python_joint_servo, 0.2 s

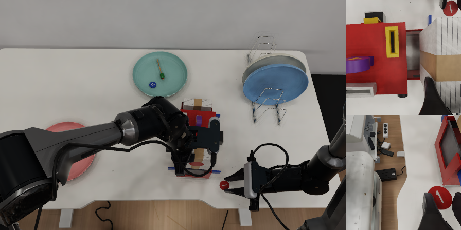R joints -15 126 -17 -87 -51 -21, 164 -176 72, 6 76 -64, 100 -9 -2, 27. L joints -54 113 -78 -11 48 48, 223 -56 177, -1 -26 -96, -100 9 -1, 28. Camera -2 1 854, 44 -2 -90, -1 -100 2
right.servo_j([-0.266, 2.200, -0.302, -1.511, -0.898, -0.370])
right.gripper.move(0.027)
left.servo_j([-0.938, 1.964, -1.367, -0.186, 0.839, 0.832])
left.gripper.move(0.028)

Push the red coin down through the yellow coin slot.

right.servo_j([-0.205, 2.237, -0.314, -1.421, -0.920, -0.413])
right.gripper.move(0.022)
left.gripper.move(0.017)
